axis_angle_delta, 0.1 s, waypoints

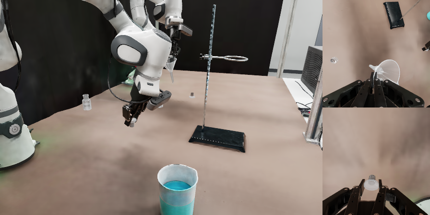R 319 -253 84, -40 6 -91, -17 -99 1, 39. L 329 197 251, 9 -33 -94, -25 -92 30, 3. Camera 712 -914 430, -35 87 -36, 93 37 0

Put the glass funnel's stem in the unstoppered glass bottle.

right position: 1.4 0.3 -3.8; rotation: 0.49 0.81 0.32 0.8; gripper: 0.0
left position: -4.3 -2.8 0.0; rotation: -0.71 0.65 0.28 14.0; gripper: 0.0
